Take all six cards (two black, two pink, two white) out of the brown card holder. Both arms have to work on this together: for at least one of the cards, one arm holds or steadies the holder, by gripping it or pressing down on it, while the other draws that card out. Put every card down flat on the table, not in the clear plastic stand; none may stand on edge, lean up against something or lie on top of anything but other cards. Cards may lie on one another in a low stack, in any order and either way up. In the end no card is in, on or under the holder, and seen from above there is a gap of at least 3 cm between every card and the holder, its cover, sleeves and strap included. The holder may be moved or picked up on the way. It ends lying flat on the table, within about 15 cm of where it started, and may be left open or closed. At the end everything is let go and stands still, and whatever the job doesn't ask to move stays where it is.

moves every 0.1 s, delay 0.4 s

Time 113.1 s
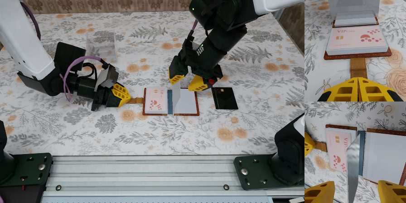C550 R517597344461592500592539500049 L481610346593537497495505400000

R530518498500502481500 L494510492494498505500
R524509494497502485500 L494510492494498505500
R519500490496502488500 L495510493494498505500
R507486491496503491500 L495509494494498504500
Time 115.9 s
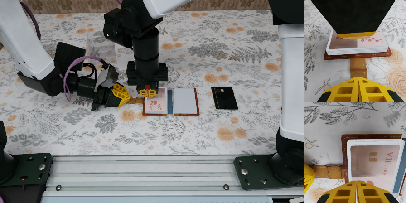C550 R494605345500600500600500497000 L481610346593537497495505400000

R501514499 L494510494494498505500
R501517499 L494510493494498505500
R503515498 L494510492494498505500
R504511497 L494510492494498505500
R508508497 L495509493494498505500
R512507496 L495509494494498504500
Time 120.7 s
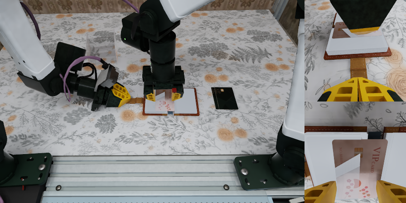C550 R505606343504600497600496506065 L481610346593537497495505400000

R501492509499420501500 L494510494494498505500
R500495509499422501500 L494510493494498505500
R500498507499431501500 L494510493494498505500
R499500506499440501500 L494510492494498505500
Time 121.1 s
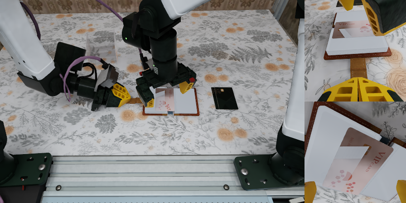C550 R508605342509600496585495552092 L481610346593537497495505400000

R495497507501459503500 L494510493494498505500
R489494509503475505500 L495510493494498505500
R486493510504487506500 L495509494494498505500
R485492509504493507500 L495509494494498505500
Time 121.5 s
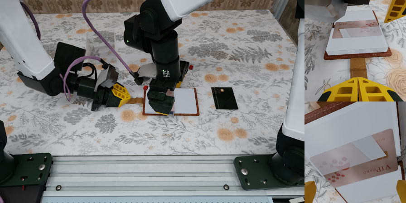C550 R512607342515599497524499597093 L481610346593537497495505400000

R485492509504496507500 L494510494494498505500
R485492509505498507500 L494510493494498505500
R486492508504499506500 L494510493494498505500
R488492507504500505500 L494510492494498505500
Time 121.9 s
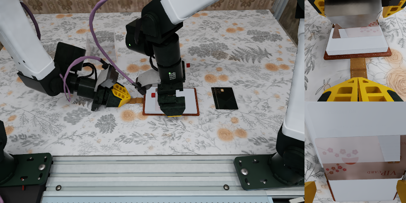C550 R513607342516599498504501600093 L481610346593537497495505400000

R491492505503500504500 L495510493494498505500
R493493504502500504500 L495510493494498505500
R495495503 L495509494494498505500
R497498501 L494510494494498505500
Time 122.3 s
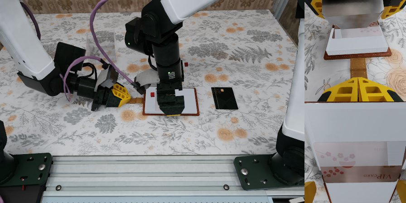C550 R511607344514599500502499600093 L481610346593537497495505400000

L494510494494498505500
R500502498 L494510493494498505500
R501502498 L494510492494498505500
R501502498 L495510492494498505500
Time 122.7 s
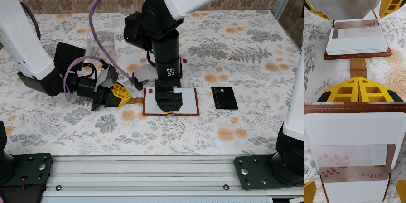C550 R509605345511599503502497600093 L481610346593537497495505400000

R501502499 L495510493494498505500
R501502499 L495509494494498504500
R501502499 L495509494494498505500
R501502499 L495509494494498505500
R501502499 L495509494494498505500
R501502499 L494510493494498505500
R501505499499500498500 L494510493494498505500
R501508499498501497500 L494510493494498505500
R501510499498501497500 L494510493494498505500
R501512500497501496500 L494510493494498505500
R501514500497501496500 L495510493494498505500
R500513501497501496500 L495509493494498505500
R500510500498501497500 L495510494494498505500
R500507500 L494510494494498505500
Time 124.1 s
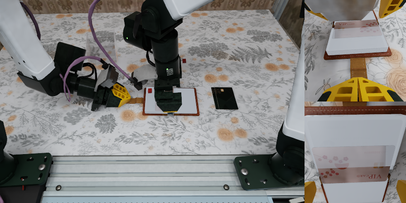C550 R509606345511599502502497600093 L481610346593537497495505400000

R500506500 L494510494494498505500
R500505500 L494510493494498505500
R500505500499501498495 L495510492494498505500
R501505500499501498495 L495510492494498505500
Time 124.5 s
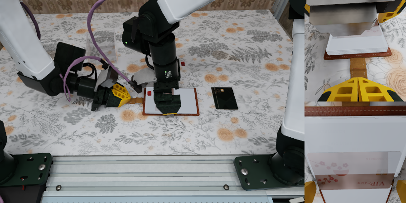C550 R509608345513599501502499600093 L481610346593537497495505400000

R501505500499501498494 L494510493494498505500
R501503500499501499494 L495509495494498504500
R501501500500500499494 L495509494494498504500
R500501499499500500494 L495510493494498505500
R500501499499500500495 L495510493494498505500
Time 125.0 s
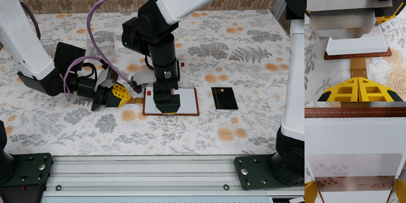C550 R509609345514599500502499600088 L481610346593537497495505400000

R501501499499501500495 L495509494494498505500
R500501499500500500507 L494509494494498505500
L494510493494498505500
L494510493494498505500
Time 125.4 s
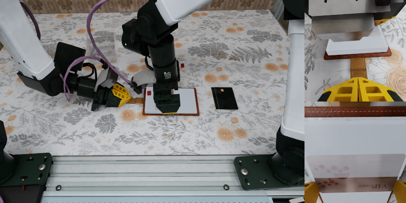C550 R509609345514599500502499600084 L481610346593537497495505400000

L494510493494498505500
L494510493494498505500
L495510493494498505500
L495510493494498505500
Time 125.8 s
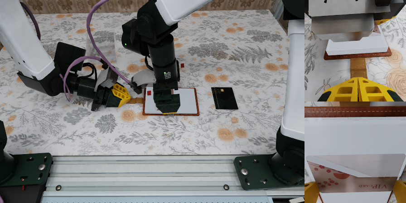C550 R509609345514599500502499600084 L481610346593537497495505400000

L495510494494498505500
L494510494494498505500
L494510493494498505500
L494510493494498505500
L494510493494498505500
L495510493494498505500
R504498500 L495510493494498505500
R508494500 L495510493494498505500
R517492499 L494510494494498505500
R525489498 L494510494494498505500
R541485498 L494510493494498505500
R550480499 L494510492494498505500
R557478502501497500500 L495510493494498505500
R560478505502495501500 L495510494494498505500
R564480506502494501500 L495509494494498505500
R565483505501493500500 L494510493494498505500
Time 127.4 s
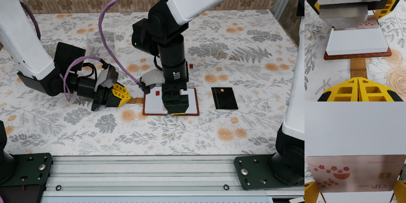C550 R519609344516599498506501600085 L481610346593537497495505400000

R561492504502492500500 L494510493494498505500
R557501502502491499500 L494510493494498505500
R540508501502490498500 L495510493494498505500
R525509504503491498500 L494510493494498505500
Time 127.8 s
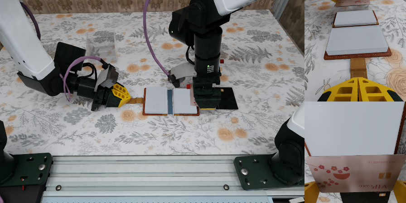C550 R539605346513599497510502599084 L481610346593537497495505400000

R510506507505491499500 L494510494494498505500
R505505507505493499500 L494510494494498505500
R505502505504495499500 L495510493494498505500
R505501505503496498500 L495510492494498505500
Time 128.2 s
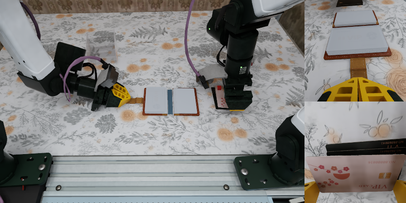C550 R553608344513599494510504599084 L481610346593537497495505400000

R506499503502497498500 L495510493494498505500
R506498502501497497500 L494510494494498505500
R507498500500497497514 L494509494494498505500
R507498500500497497509 L494510493494498505500
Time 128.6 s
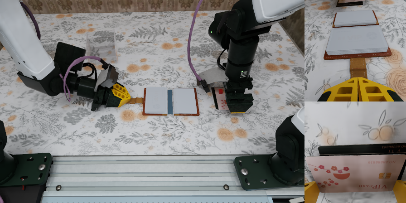C550 R553610345512599498505501600084 L481610346593537497495505400000

R507498500500497497506 L495510493494498505500
R506498500500497498500 L495510493494498505500
R504498499 L495510493494498505500
R502498499 L494510493494498505500
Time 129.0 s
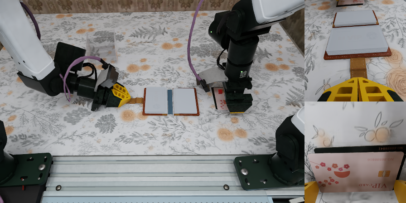C550 R553611346512599499504501600093 L481610346593537497495505400000

R500487498 L494510494494498505500
R499476498 L494510494494498505500
R487473498503525501495 L494510493494498505500
R474472501506550503495 L495510492494498505500
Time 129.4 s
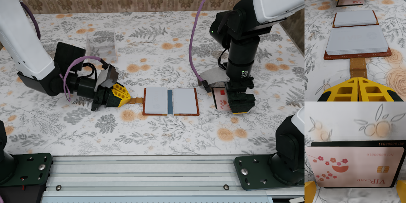C550 R555610347514599499502500600093 L481610346593537497495505400000

R461476500507571504494 L495510493494498505500
R452478496507582506494 L495510494494498505500
R442481494506588508494 L494509494494498505500
R433483492505594509494 L494510493494498505500
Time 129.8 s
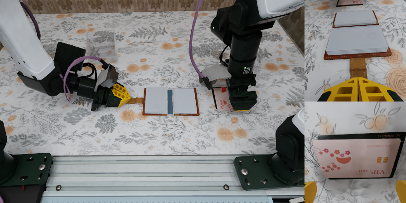C550 R553606347514599500516498599088 L481610346593537497495505400000

R421488492505591509494 L494510493494498505500
R412491493505589509494 L495510493494498505500
R407497493503571508494 L495510493494498505500
R405502493501554507494 L494510493494498505500
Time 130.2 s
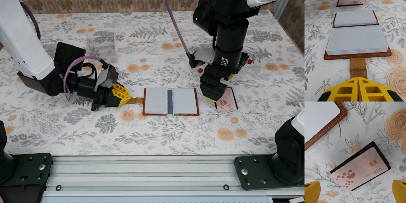C550 R543601347511599502567491574081 L481610346593537497495505400000

R413508492499538505494 L494510494494498505500
R430511493498526504494 L494510494494498505500
R449510495498518503494 L495510493494498505500
R456509496499513503494 L495510492494498505500
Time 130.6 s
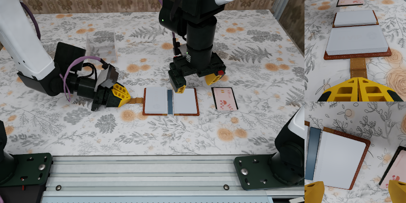C550 R522599346507600503597493524073 L481610346593537497495505400000

R465508497498508502494 L494510493494498505500
R474509497498506501494 L494509494494498505500
R480510499497504501494 L495509494494498505500
R483510499497503501494 L495510493494498505500
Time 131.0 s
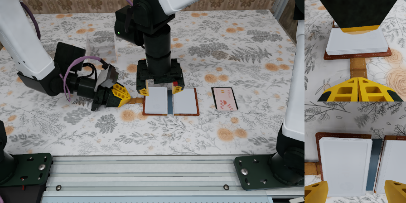C550 R502603345505600502600495503064 L481610346593537497495505400000

R485507498497503501494 L494510493494498505500
R487503496498503502494 L494510493494498505500
R488501496498503502494 L494510493494498505500
R488500495498502502494 L495510493494498505500
